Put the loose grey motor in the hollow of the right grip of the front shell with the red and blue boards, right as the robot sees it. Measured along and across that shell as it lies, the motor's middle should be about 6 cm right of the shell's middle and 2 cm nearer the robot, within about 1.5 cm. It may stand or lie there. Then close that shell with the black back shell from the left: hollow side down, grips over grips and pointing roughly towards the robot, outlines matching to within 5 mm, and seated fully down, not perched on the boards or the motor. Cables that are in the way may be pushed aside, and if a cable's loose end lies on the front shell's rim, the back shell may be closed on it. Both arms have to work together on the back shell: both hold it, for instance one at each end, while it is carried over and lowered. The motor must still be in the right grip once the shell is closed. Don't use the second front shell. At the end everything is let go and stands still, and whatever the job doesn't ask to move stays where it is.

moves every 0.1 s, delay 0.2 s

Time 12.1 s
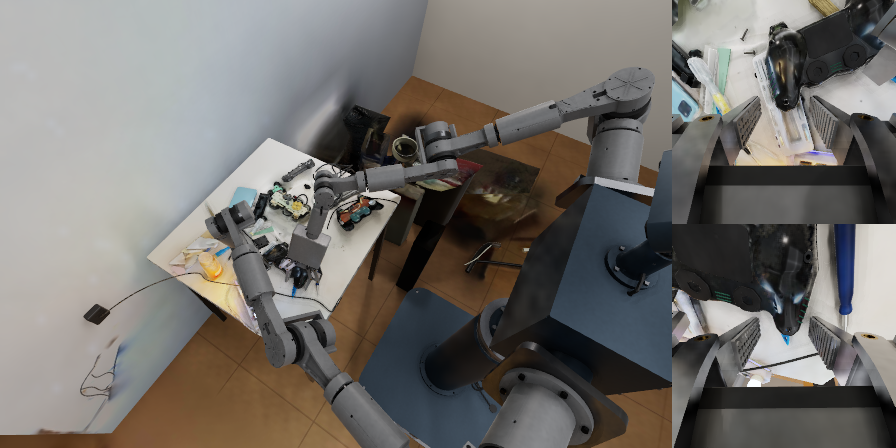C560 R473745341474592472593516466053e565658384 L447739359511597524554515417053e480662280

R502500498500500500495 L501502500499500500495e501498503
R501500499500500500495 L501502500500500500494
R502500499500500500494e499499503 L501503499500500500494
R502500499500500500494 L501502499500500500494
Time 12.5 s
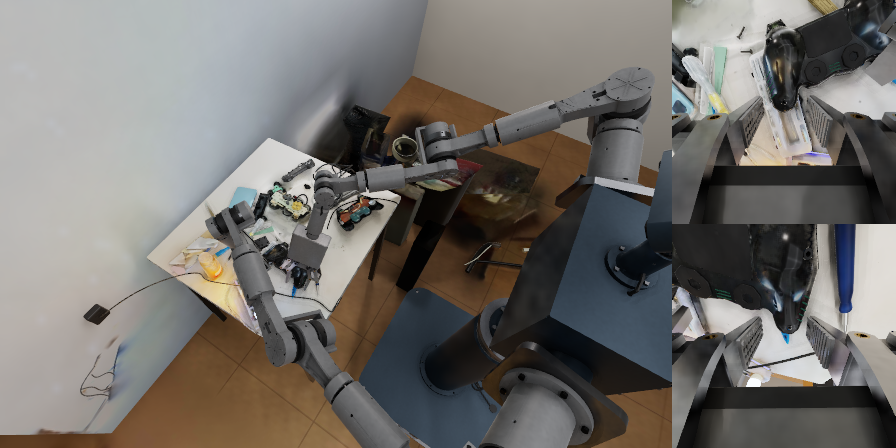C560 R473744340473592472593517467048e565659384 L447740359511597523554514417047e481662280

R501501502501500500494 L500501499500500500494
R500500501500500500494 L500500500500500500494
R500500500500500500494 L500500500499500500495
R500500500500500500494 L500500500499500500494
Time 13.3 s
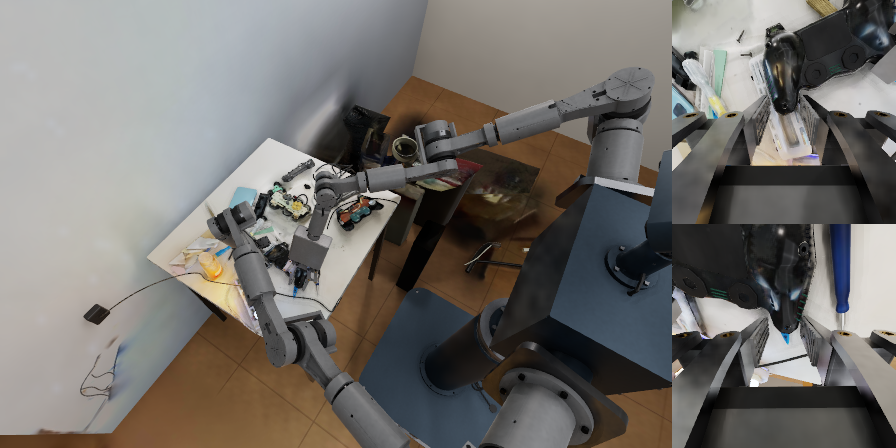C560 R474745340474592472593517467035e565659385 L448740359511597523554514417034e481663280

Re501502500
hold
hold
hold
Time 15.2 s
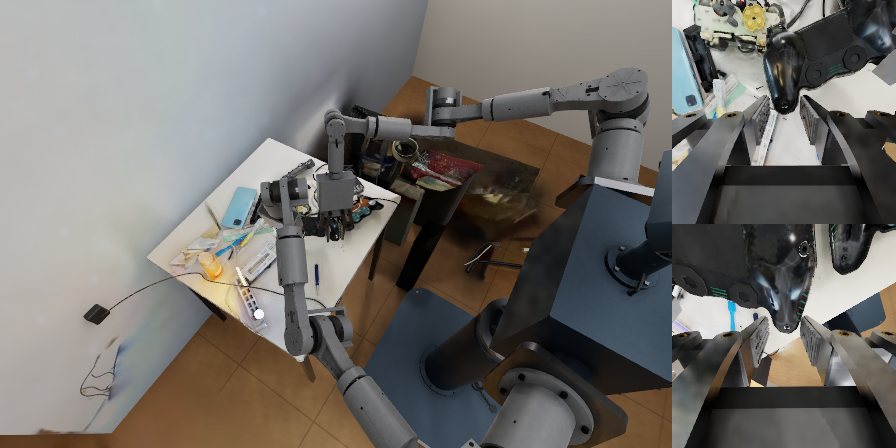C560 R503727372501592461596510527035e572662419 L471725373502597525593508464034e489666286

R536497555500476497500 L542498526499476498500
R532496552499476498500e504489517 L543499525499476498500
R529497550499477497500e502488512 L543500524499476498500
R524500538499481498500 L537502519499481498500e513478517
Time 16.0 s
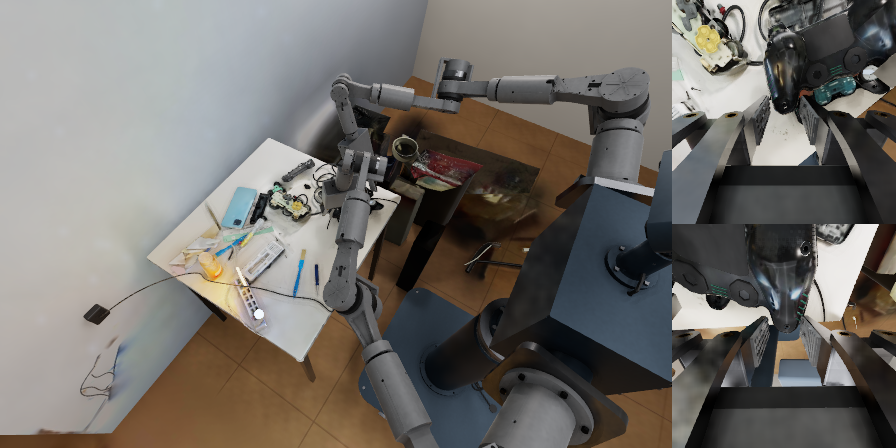C560 R530727409530590469561507579035e577656435 L503727391493598521596501527034e506658302

R508510497 L506510496
R504505498 L502505497e495496499
R501502500 Le495493500
L497500499
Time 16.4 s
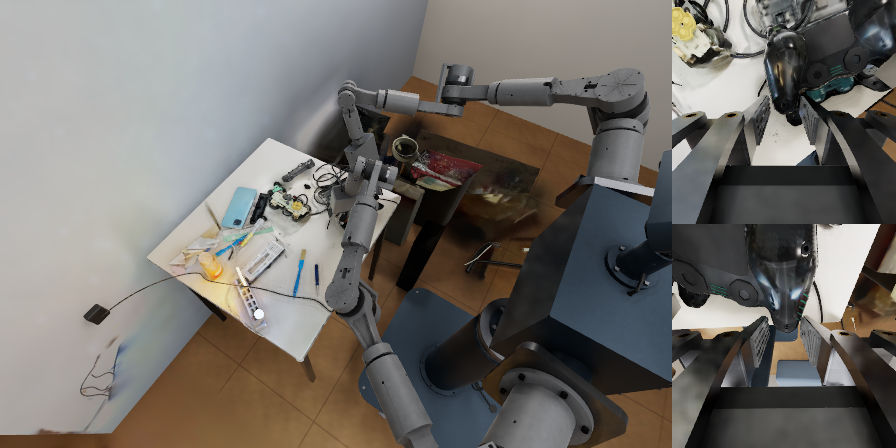C560 R534731409531590470560506580035e581661437 L508732390492597521596502528034e507659301

hold
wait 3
R504505497499499500500 L504504497
R507510494 L508509493499499501500
R508512493499499501500 L509511492
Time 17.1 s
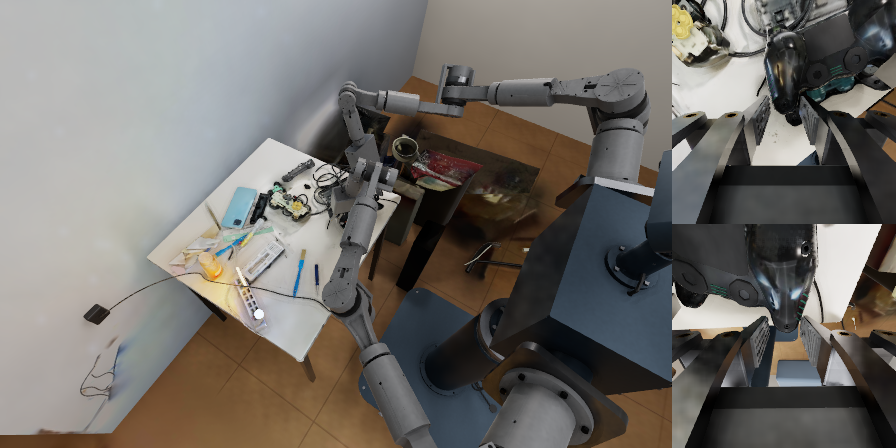C560 R534732409531590469560507580035e581662437 L508732390492597521596502528034e505659301

R508512493 L509511492e495499498
R506511495 L506510494e493495498
R504509496 L501508496
R502507498 L500507498
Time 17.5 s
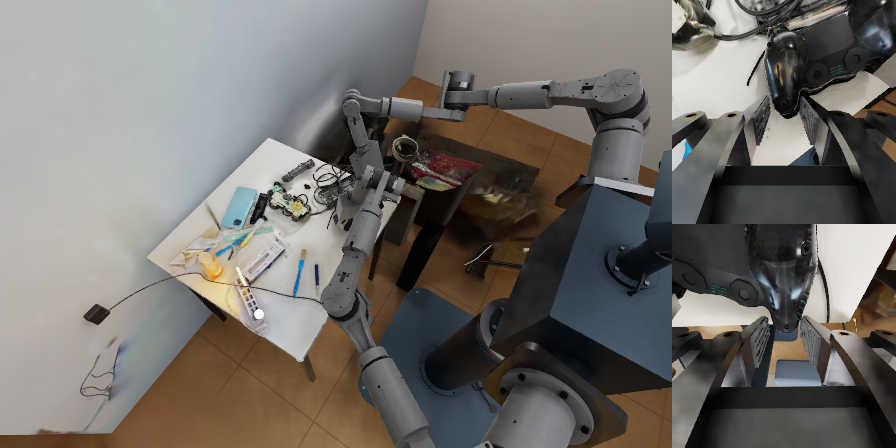C560 R538737406531590469559508580035e584666438 L512736387491598520596503529034e504660299

R501506499 L500506499
R500503499 L500504499e498494502
Le498493502
hold
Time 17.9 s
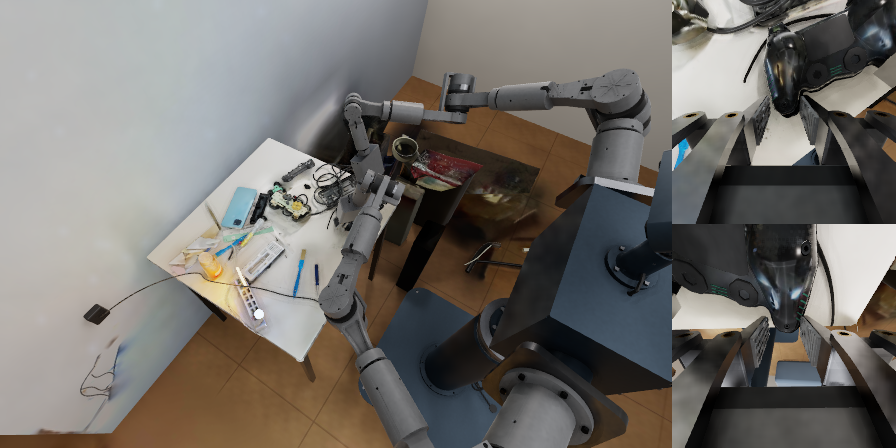C560 R538739405530590469559508580035e585668438 L512738386491597520596503529034e503661299

hold
hold
R500500500500500500515 L500500500499500501517
R500500500500500500515 L500500500499500501517
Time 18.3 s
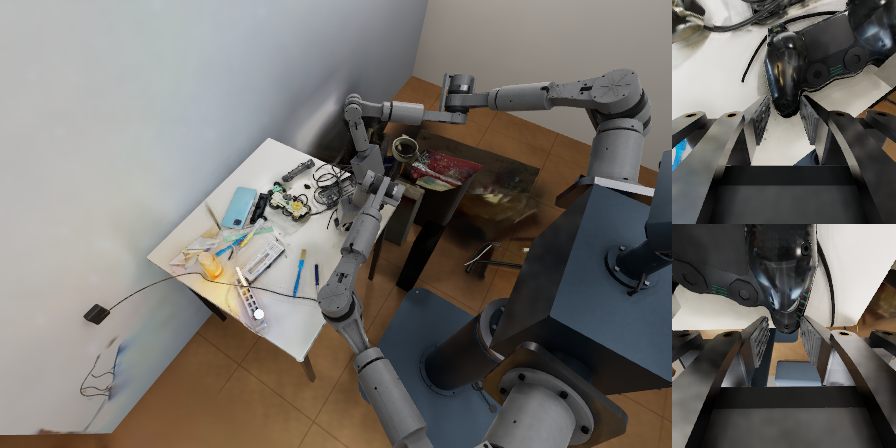C560 R538739405530590469559508580035e585668438 L512739386491597520596503529034e502659299

R500500500500500500513 L500500500500500500514
hold
hold
hold
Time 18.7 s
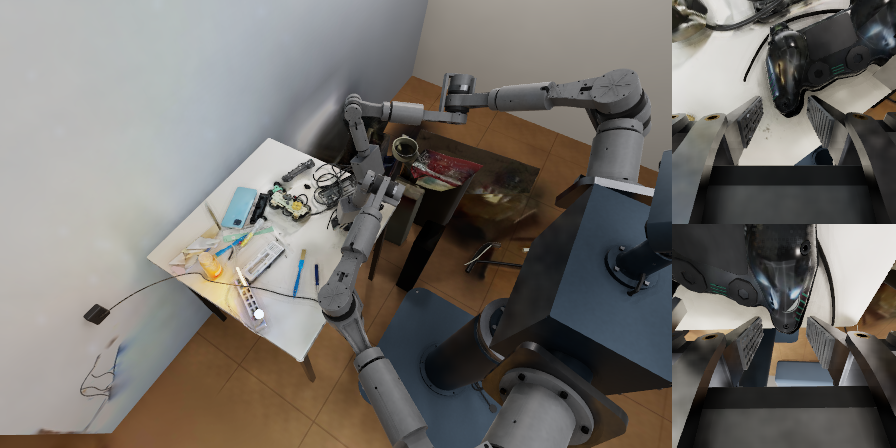C560 R538739405530590469559508580048e585668438 L512739386490598520596504529050e503659299

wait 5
R500493500 L501493499
R500486500 L502487497
R502473506501500501500 L504476490502500501500
R503461513501500502500 L502468483505500501500e468488484
R505464526504500506500 L500472475513500503500e453501464
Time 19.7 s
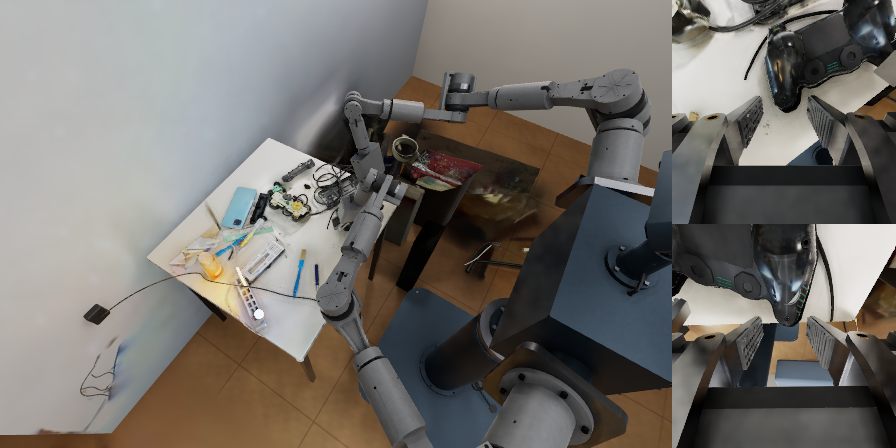C560 R539735405530590469559508580048e586667439 L513735384490598520596504528050e500658297

R507471534507501509500 L494479468520500506500
R509480532506501508500 L496488467517501505500
R507485526504501506500 L496492473512501504500
R505490518503501504500 L498495481509501502500
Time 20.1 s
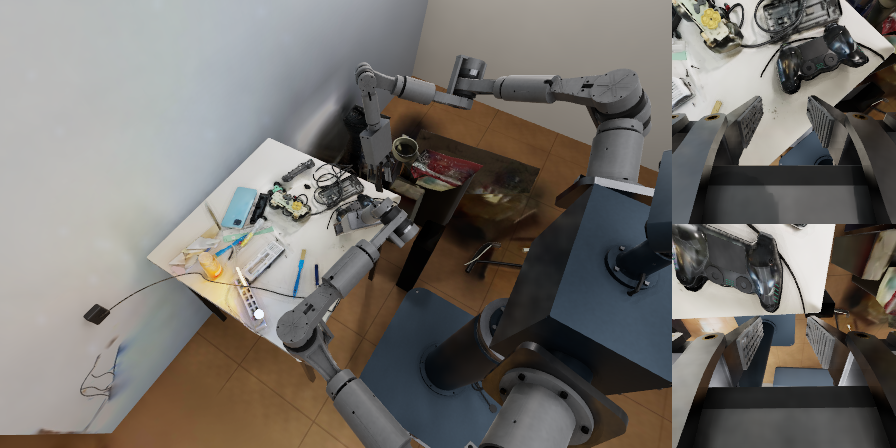C560 R541721415522594475559508581048e591663448 L512723375485590540596503529050e484660284

R504494512e506502505 L498497487506500501500
R502497506e502503500 L498500494
L500501498
hold
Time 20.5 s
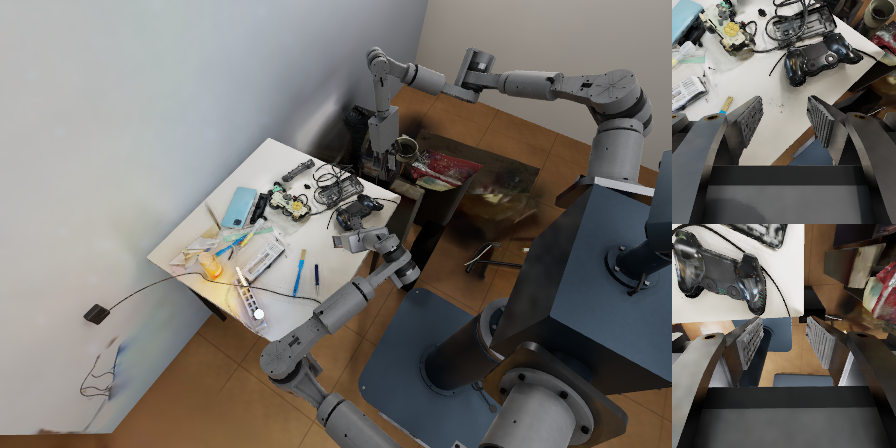C560 R543717423517596478559508580048e595662453 L512721368482584551596503528050e478666273

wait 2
R498505494501499500505 L500503507498499499505
R496509488501499499505 L500506513495499498505
R493517475502498498505 L500511527491500497500
R490524465503497498500 L500515538488501496500
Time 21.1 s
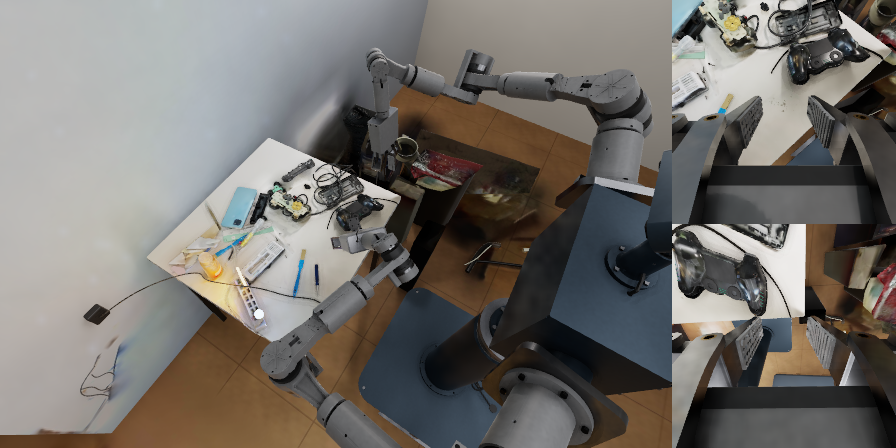C560 R542718421517596478559508581050e594663451 L511723369482586548595503530051e479665275

R490527465503496498500 L501516537489500496500
R491527470502497498500 L502517532491500497500
R495523482 L501517518495500499500
R499520493 L501517506
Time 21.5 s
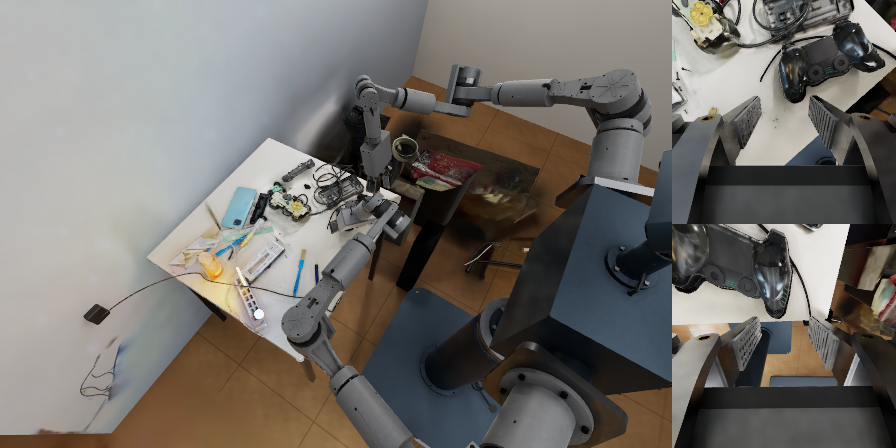C560 R538728409520596483555503583052e589667443 L510730382487593534596502529053e488659288

R500516499 L502516501
R501513500 L500513499e499499500
R501511500 L500510500e497496500
R500510500e501507494 L499509500
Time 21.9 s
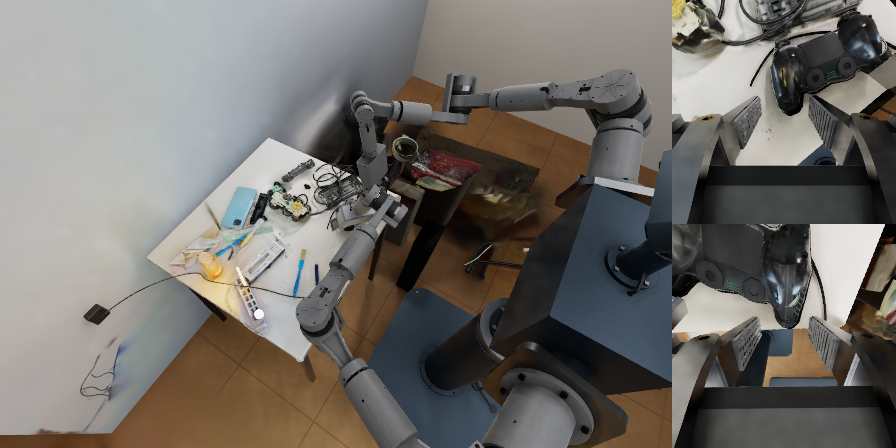C560 R537736406521596484555502583052e588670439 L512736386488594532596502529053e493660292

R500505500e500505495 L500505500
hold
hold
hold
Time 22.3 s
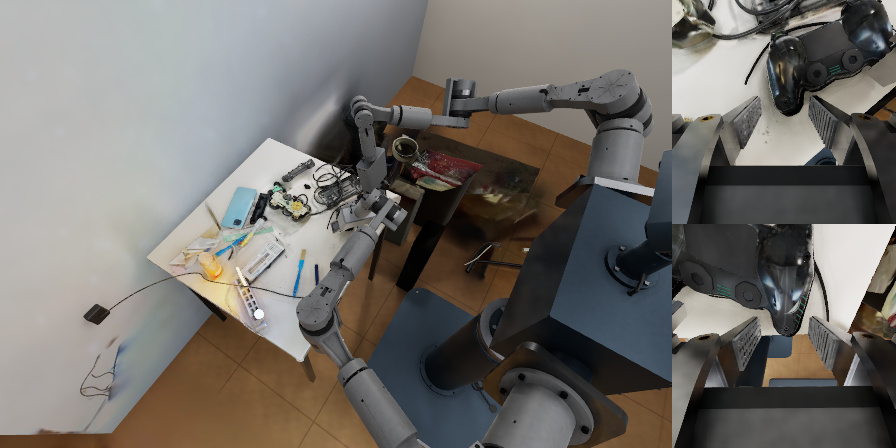C560 R537739406521596484555502584052e588672438 L512739386488594532596502528053e493659292

R500500500500500500495 L500500500500500499495
R500500500500500500495 L500500501500500499495
R500500500500500500495 L500500501500500500494
R500500500500500500494 L501500501500500500494
R500500500500500500494 L501500501500500500494e498493502
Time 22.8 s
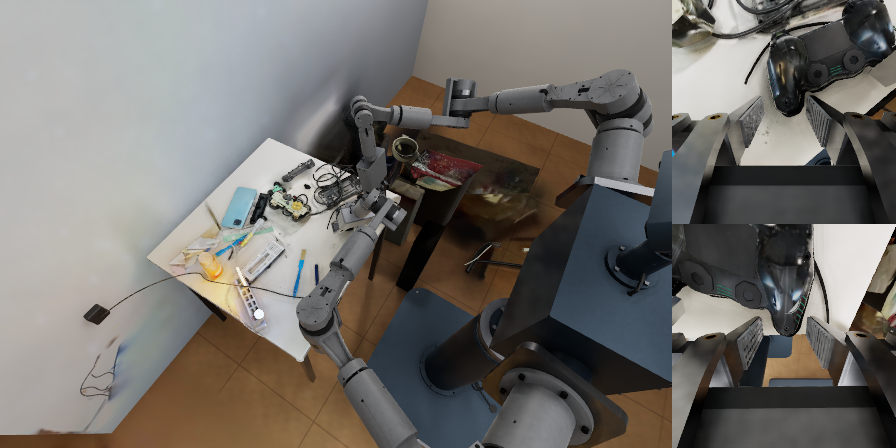C560 R537739406521596484555502584047e588672438 L511739386488594532596502529047e493659292

R500500500500500500494 L500500500500500500494e497493501
R500500500500500500494 L500499500500500500494
R500500500500500500494 L499499501500500500495
R500500500500500500494 L500500500500500500494
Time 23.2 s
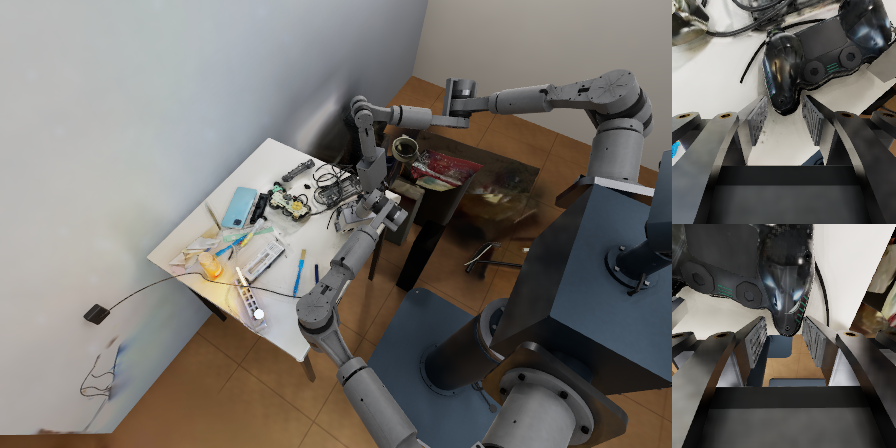C560 R537739406521596484555502584039e588672438 L512740386489594532596502528038e492658293

R500500500500500500494 L501500500500500500494
R500500500500500500495 L500500500500500500495
R500500500500500500495 L500500500500500500495
R500500500500500500507 L500500500500500500507
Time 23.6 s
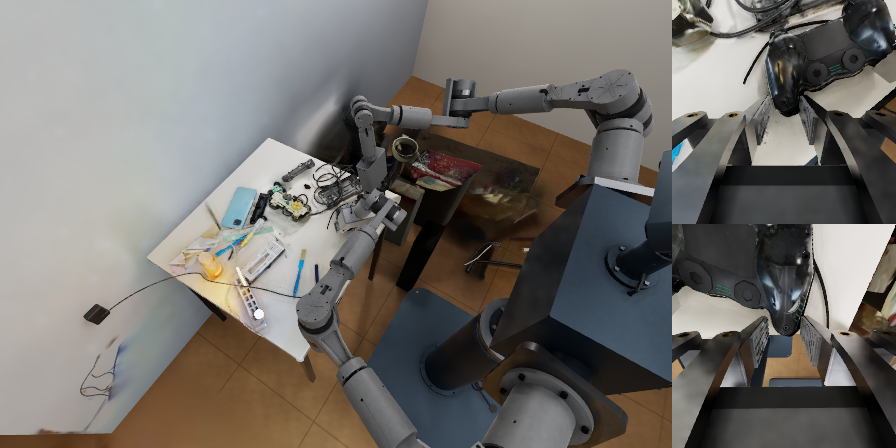C560 R537739406521596484555502584035e588672438 L512740386488594531596502529033e492658293

hold
R501499500500499500500 L501499500
R501498501500498500500 L503498500500498500500
R501499502500497500500 L503499499
